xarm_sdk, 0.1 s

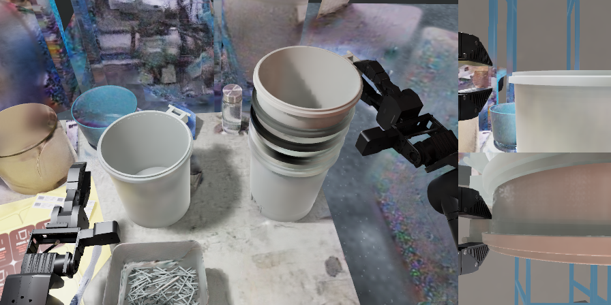R 722 -337 444, 94 34 0, 0 0 100, 32. L 577 316 257, 100 6 0, 0 0 -100, 32. Camera 3 -5 975, 66 -3 -75, -2 -100 2
right.set_servo_cartesian([722.4, -336.9, 443.9, 89.9, 0.2, 110.0])
right.set_gripper_position(252)
left.set_servo_cartesian([577.0, 316.3, 257.3, -90.2, -0.1, -86.7])
left.set_gripper_position(249)

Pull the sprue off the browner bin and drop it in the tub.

right.set_servo_cartesian([722.7, -338.1, 442.5, 90.0, 0.2, 109.8])
right.set_gripper_position(355)
left.set_servo_cartesian([577.0, 316.2, 257.2, -90.2, -0.2, -86.7])
left.set_gripper_position(238)
